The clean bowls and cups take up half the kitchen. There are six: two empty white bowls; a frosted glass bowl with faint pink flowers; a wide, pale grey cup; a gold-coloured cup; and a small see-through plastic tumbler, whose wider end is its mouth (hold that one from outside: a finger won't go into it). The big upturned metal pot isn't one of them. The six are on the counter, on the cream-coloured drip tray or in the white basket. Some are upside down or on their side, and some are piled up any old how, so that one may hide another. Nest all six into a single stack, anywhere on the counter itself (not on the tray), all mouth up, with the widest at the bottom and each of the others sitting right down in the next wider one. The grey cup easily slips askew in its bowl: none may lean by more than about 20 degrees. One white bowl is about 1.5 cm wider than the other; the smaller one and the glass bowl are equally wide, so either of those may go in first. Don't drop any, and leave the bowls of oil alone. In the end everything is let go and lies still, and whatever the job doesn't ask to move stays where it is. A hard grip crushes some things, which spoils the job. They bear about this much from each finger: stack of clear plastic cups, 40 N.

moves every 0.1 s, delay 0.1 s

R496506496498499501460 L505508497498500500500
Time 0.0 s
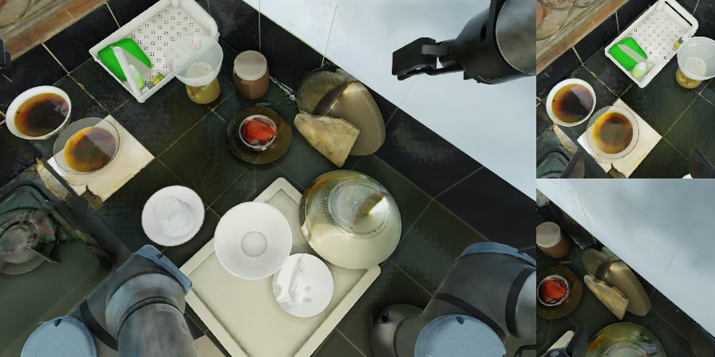C568 R560588323499588547600500500088 L408584322496587549600504502088

R492512493497497502460 L509515495497500500500
R480529482492493505460 L523537487492500499500
R469544473488490508490 L534555481488500498500
R458560463483486511460 L545573474484501498500
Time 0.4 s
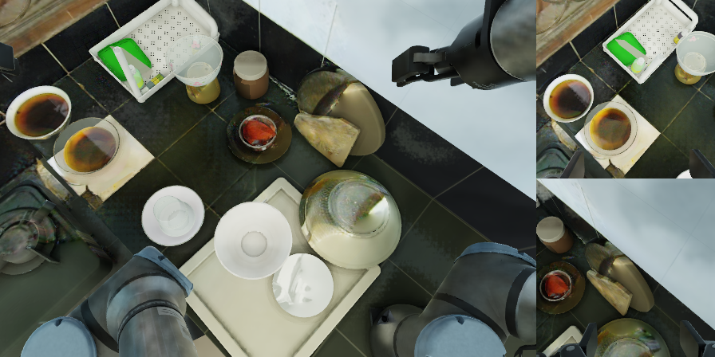C568 R558591321497589545600502503066 L410588321496588547600504502088

R450571456480484513471 L552585470481501497500
R445578452477482515482 L557592467479501497500
R442581449476481515483 L559595465478501497500
R441583448476481516500 L560597464478501498500
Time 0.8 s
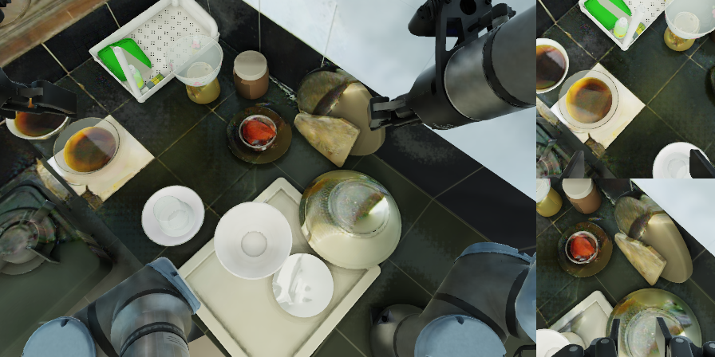C568 R547607311483594529598514514033 L422607314498594533600501502088

R441584447476480516500 L560598463478501498500
R445579450477481515500 L558595464479501498500
R449574452478482514500 L557592465479501498500
R456563459481485512500 L550581469482500498500
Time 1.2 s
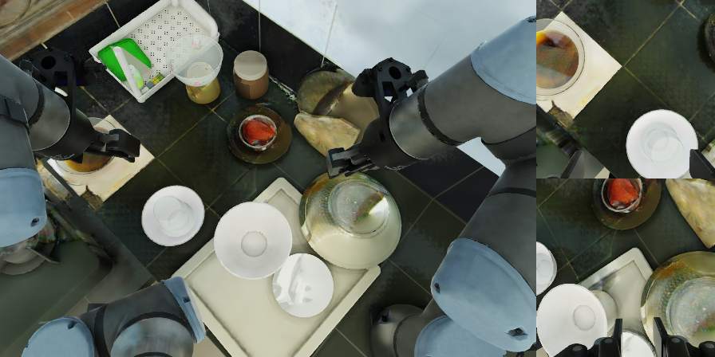C568 R533627299467594506592530525030 L436630306501599515600499501088

R463554465484487510500 L544571473484500498500
R472541473488491508500 L533554479488500499500
R479531480491493506500 L524540484491500499500
R487520487494496504500 L515526490494500500500
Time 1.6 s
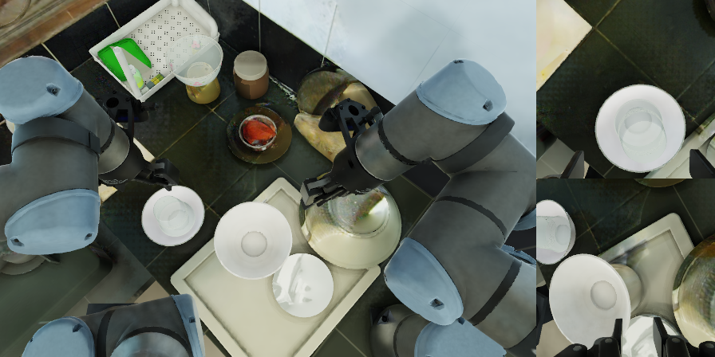C568 R523641291459591489586542530030 L447647300502600502600498501088

R492512492497497502500 L509516494496500500500
R496506496 L505509497
R498503498 L503505498
R499501499 L502502499
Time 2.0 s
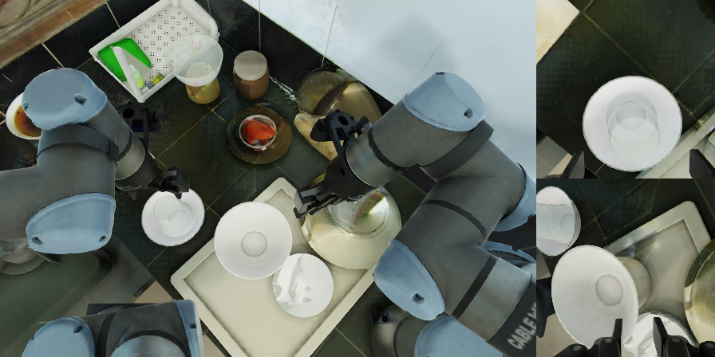C568 R521644288457589485584545531030 L449652298502600498600498501088

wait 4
L500510498501501500500
L501519496502501501500
L501528494503501501500
L501535493504500502500
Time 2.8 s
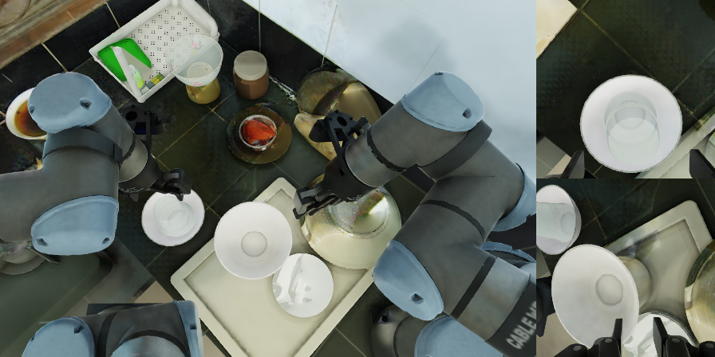C568 R521645288457589484583545531030 L450654297502600498600498501088

L501536494504500501500
L501536495503500501500
L501535497
L501535498
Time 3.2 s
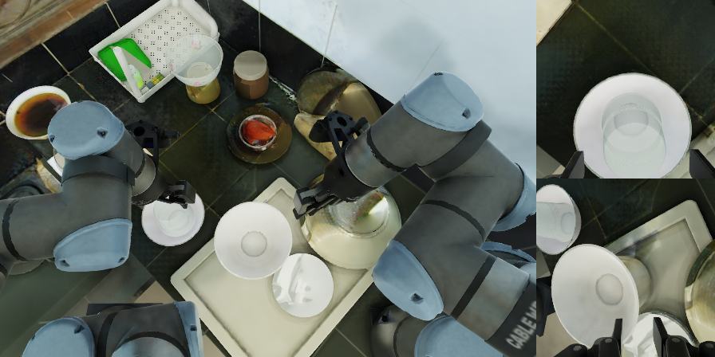C568 R521645288457589484583545531030 L450662296501600501600499500088

L501531499
L500528500
L500520500
L500513500
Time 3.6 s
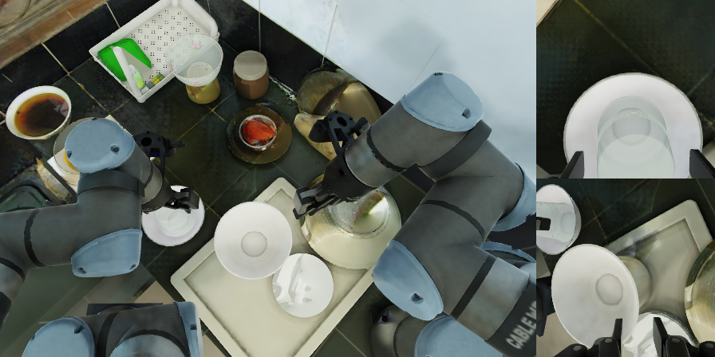C568 R521645288457589484583545531030 L450670296501600502600499500088

L500507500
L500504500
L500502500500500500460
L500501500500500500460
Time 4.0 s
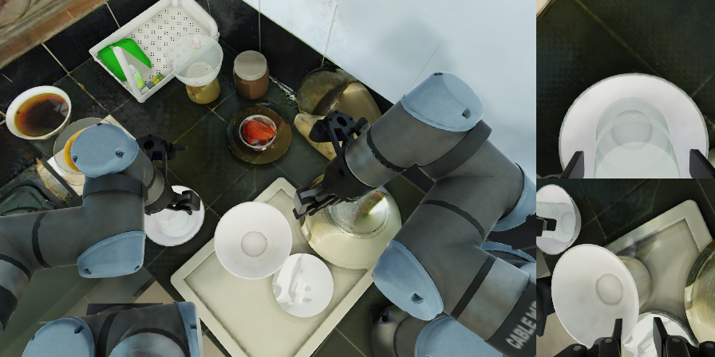C568 R521645288457589484583545531030 L450673296501600502600499500088

L500500500500500500460
hold
L500498500500500500460
L500498499500500500460
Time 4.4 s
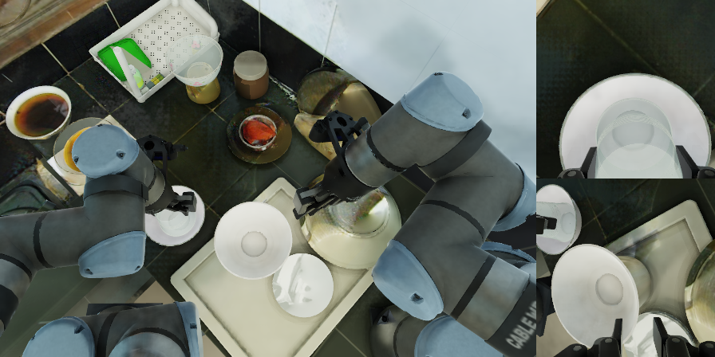C568 R521645288457589484583545531030 L450673296501600502600499500067

L500498499500500500460
L500498499500500500460
hold
hold
hold
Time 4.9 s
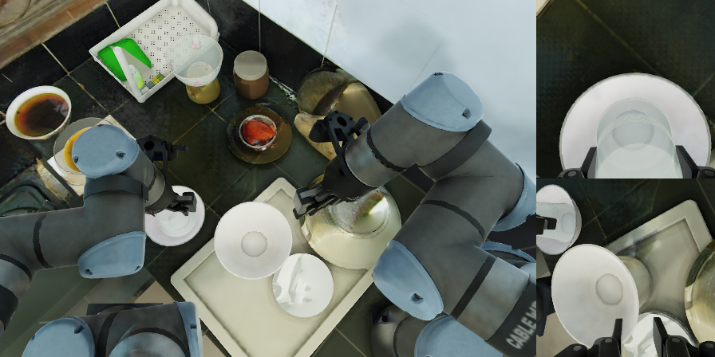C568 R521645288457589484583545531030 L450673296501600502600499500067

hold
hold
hold
hold
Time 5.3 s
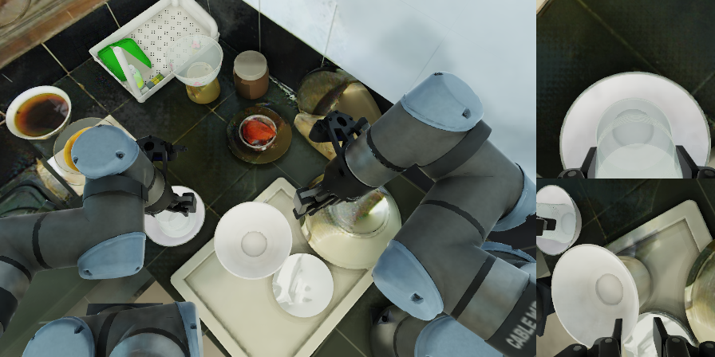C568 R521645288457589484583545531030 L450673295501600501600499500067

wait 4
R497509498
R493518497
R488531494
R484541492
R482545491
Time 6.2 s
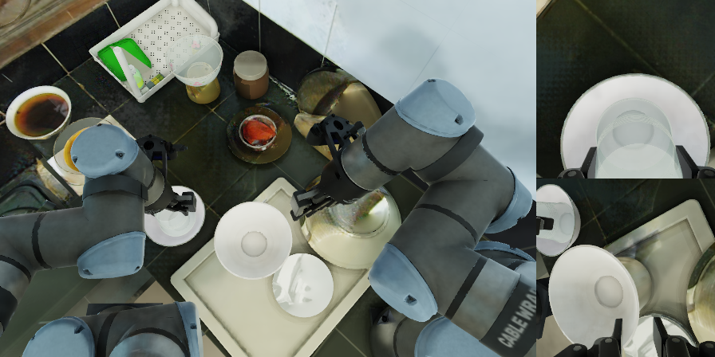C568 R519648288457589485583545531030 L450672296501600502600499500067

R481546491
R484540492
R487533493
R491523495
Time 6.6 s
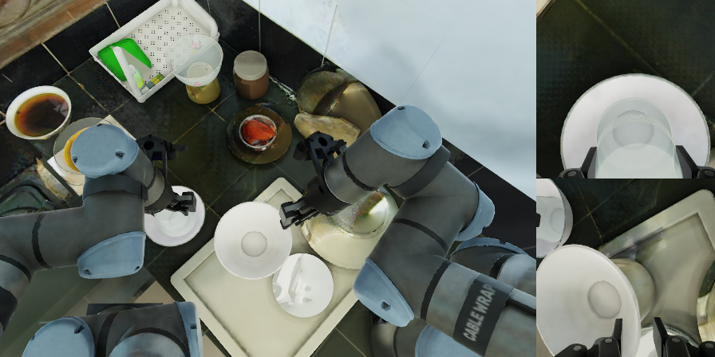C568 R515658286457589484583545531030 L450672296501600502600499500067

R495515496
R497509497499500499470
R499505498499500499470
R500503498499500499470
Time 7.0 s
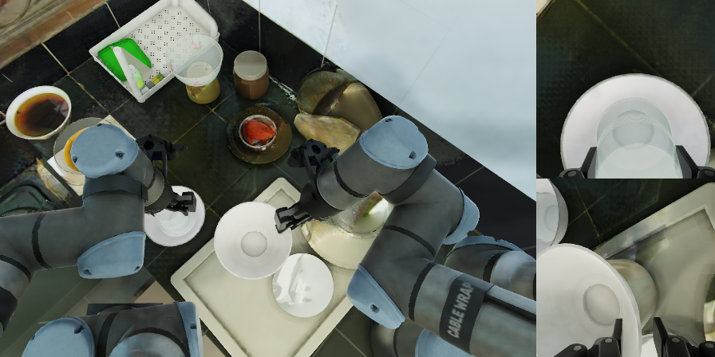C568 R513662285457589484583545531030 L450672296501600502600499500067

R500502499
R500501499500500500485
R500501499500500500495
R500501499500500500495
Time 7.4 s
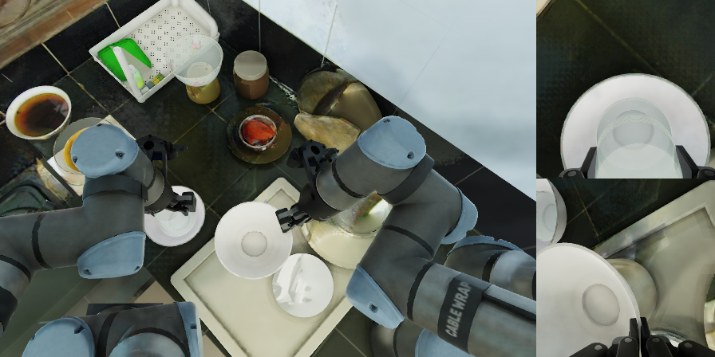C568 R513663285458589484584545531005 L450673295501600502600499500067

R500492499500500500495 L500492500
R500483499 L500483500
R497467503500502500495 L498459500
R493453507500504500495 L497437501
R481458521500511500495 L486420498
R470467534500518500495 L475410494
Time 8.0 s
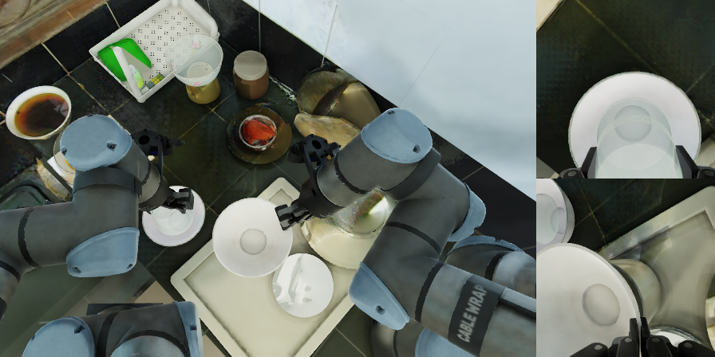C568 R512657286458589485584545530005 L450665295501600501600499500067

R455482552500528500495 L458419489
R442494566500536500495 L443431484
R433504576500541500495 L439450482
R428511581500544500495 L439465482
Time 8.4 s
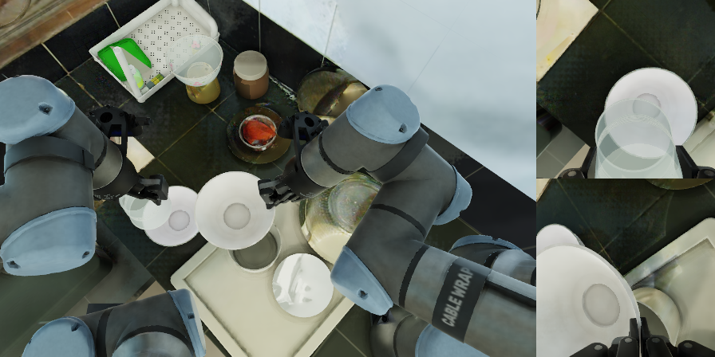C568 R503651296456589494589545512005 L441646293501600501600499500067

R427518582500545500495 L451477485
R427523582500545500495 L462485489
R435533573500540500495 L475491493
R443542565500535500495 L485494496
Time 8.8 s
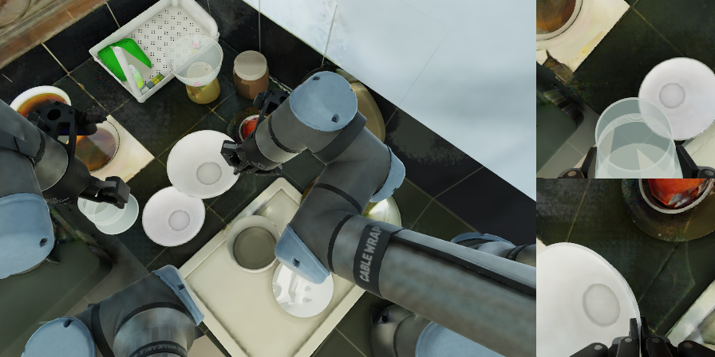C568 R486655316457590510587544479005 L428639290501600501600499500067

R458549547500525500495 L492496498
R471554532500517501495 L496497500
R483547519500510501495 L498498500
R491539510500506500495
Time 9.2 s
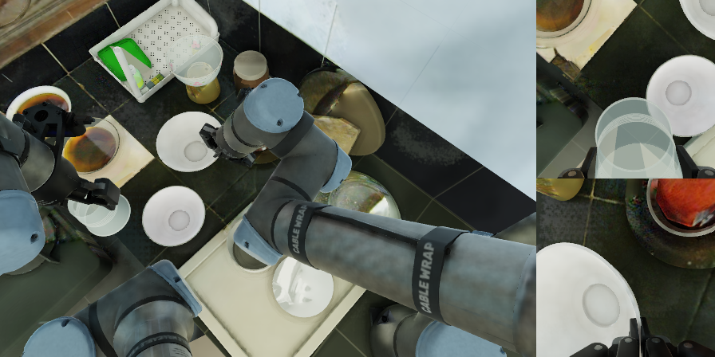C568 R475666329461590520580544459005 L426639289501600501600499500067

R496526505
R499517501
R499509500
R500505500
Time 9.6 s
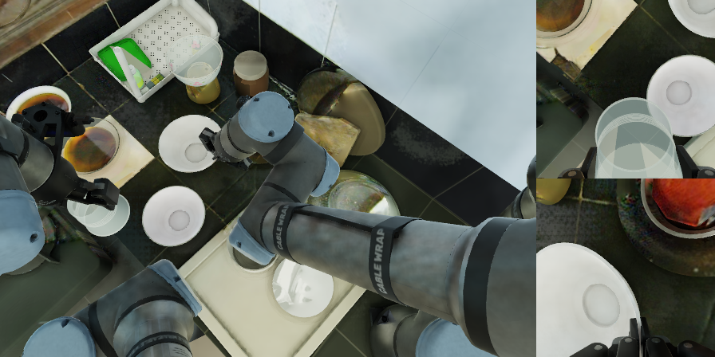C568 R473673331461590522578544456005 L426639289501600501600499500067

R500502500
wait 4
R500506500501500501495
R500511500
R500514500
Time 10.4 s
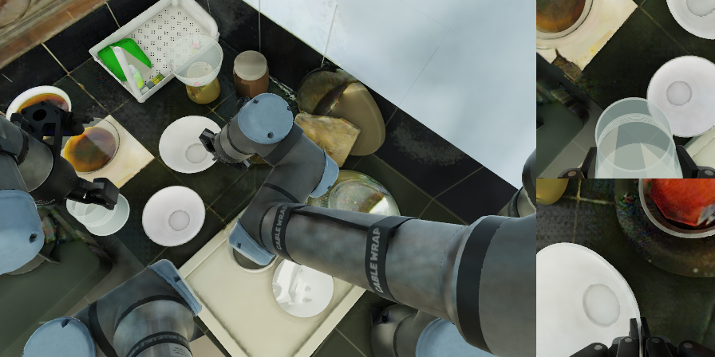C568 R473674331461590522578544456005 L426638289501600502600499500067

R500515500
R500511500501499501521
R500508500501499501521
R500504500500499500521
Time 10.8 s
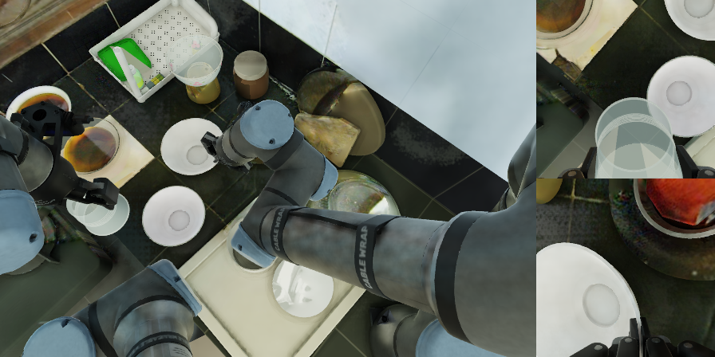C568 R473677331461589522578545456005 L426638289501600502600499500067

R500502500500500500521
R500502499500500500509
hold
hold
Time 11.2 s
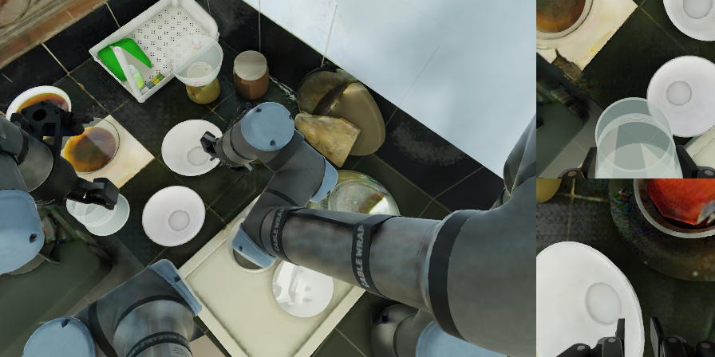C568 R473678331460589523578546457026 L426638289501600502600499500067

R504492498
R508483495
R512469486499496500500
R516458478499492500500
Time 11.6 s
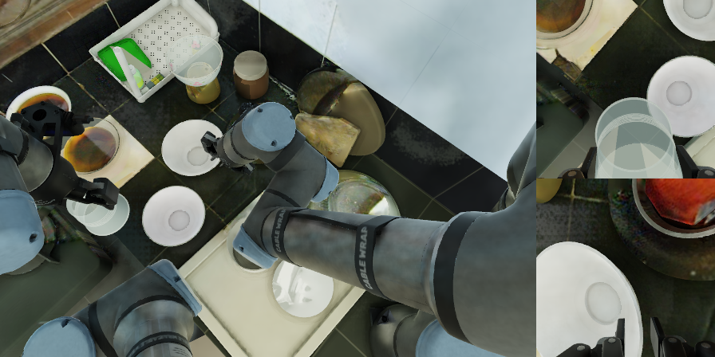C568 R474676330460589523578546457026 L426638289501600502600499500067

R511460461499478499500
R505465446500466499500
R499472437500457500500
R495478431500452500500
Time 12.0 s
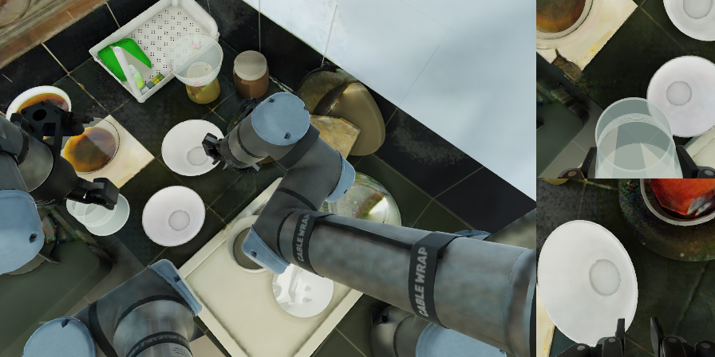C568 R476667323458589516583545468026 L426638289501600502600499500067

R494482436500455500500
R494485443500460500500
R496489456500469500500
R497492467500477500500
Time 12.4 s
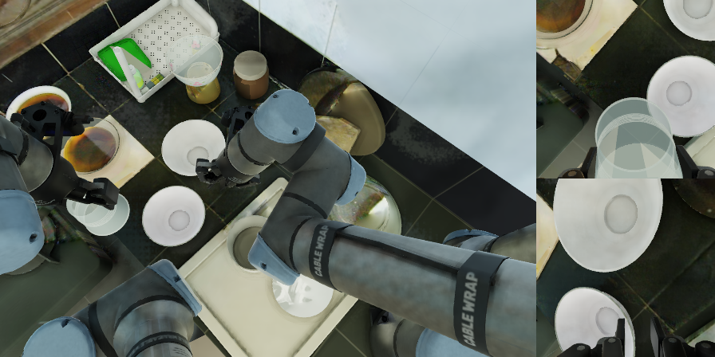C568 R475663307455589499589545501026 L426638289501600502600499500067

R498494479500485500500
R498496488500491500500
R499497493500495500500
R499498497
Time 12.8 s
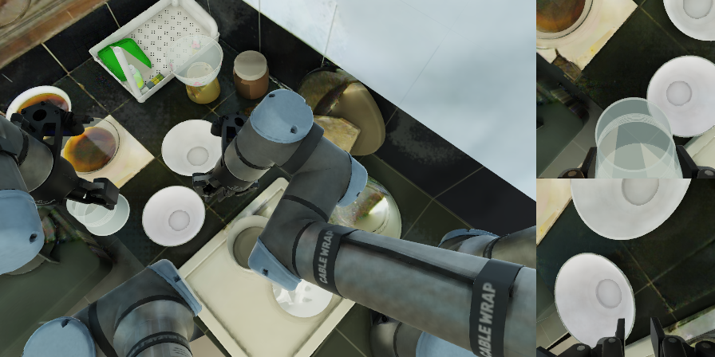C568 R474662301456589493588545515026 L426638289501600502600499500067

R499498498
R499498499
R499498500
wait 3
R496506500499498501500
R492514500499497501500
R486528500499495501500
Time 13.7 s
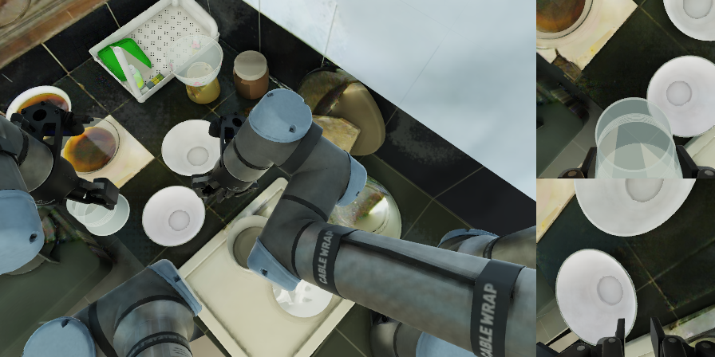C568 R474662300456589492588545516026 L426638289501600502600499500067

R481538500499494501500
R479543499500494501500
R478545498500495501500
R481538497500497501500
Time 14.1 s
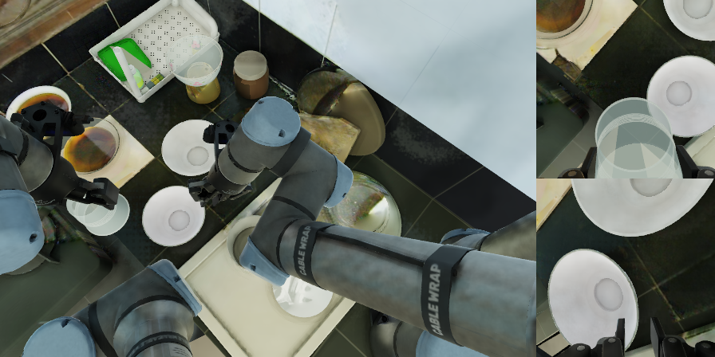C568 R470669301456589489587546520026 L426638289501600502600499500067

R484532497
R490522497
R494514498
R497508499500500500475
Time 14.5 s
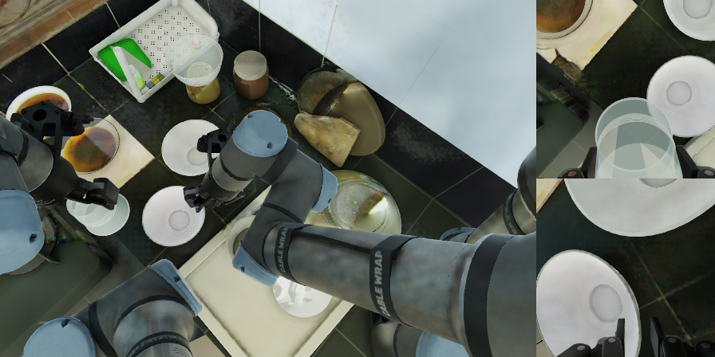C568 R466677300455589488586546522026 L426638289501600502600499500067

R499504499500500499475
R499503499500500499475
R500502499
R500501500500500500489
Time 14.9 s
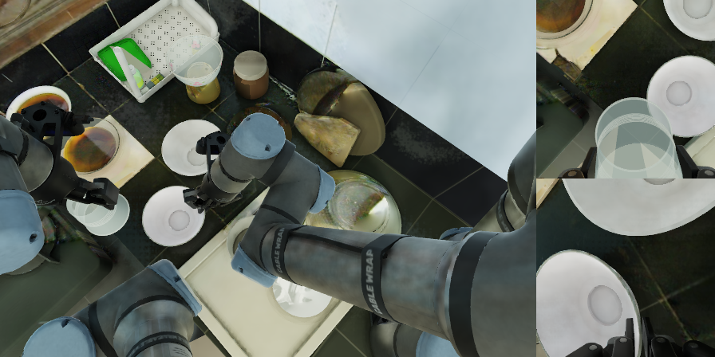C568 R466678300455589488586546522008 L426638289501600502600499500067

hold
hold
R500491500
R500480500
R502456508500504499497
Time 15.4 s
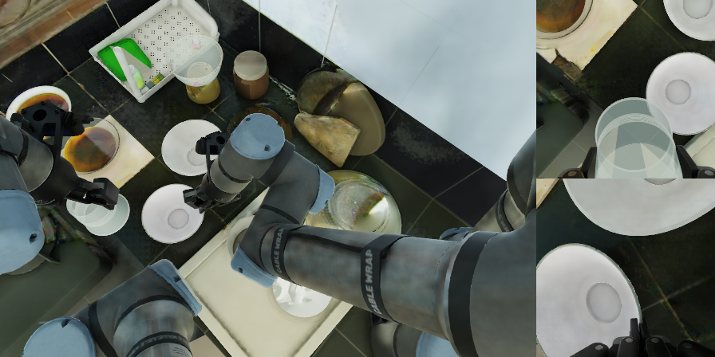C568 R465678300455589488586546522004 L426638289501600502600499500067

R503434516500507499496
R508424538501518497496
R512421558502528496496
R515441573503535494497 L504506502
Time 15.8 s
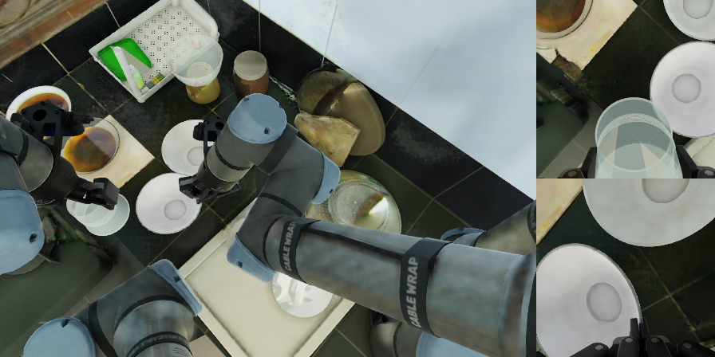C568 R466666304456589491588545516004 L426638289501600502600499500067

R517462581503539494496 L509512503
R516486576503537494497 L521529507
R515503568502533495497 L532543511499500501490
R512510552502526496497 L540554513
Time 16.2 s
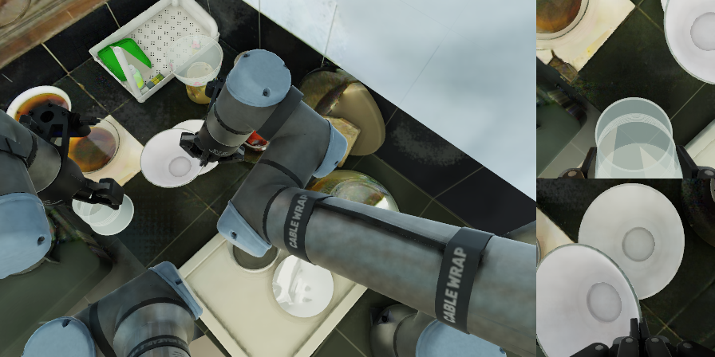C568 R470655321460591506591541490004 L428641290501600502600499500067

R509512539501519497497 L545561514
R505509525501512498497 L543558513
R503505515501507499497 L539553511499500501490
R501503509500504500497 L531541508
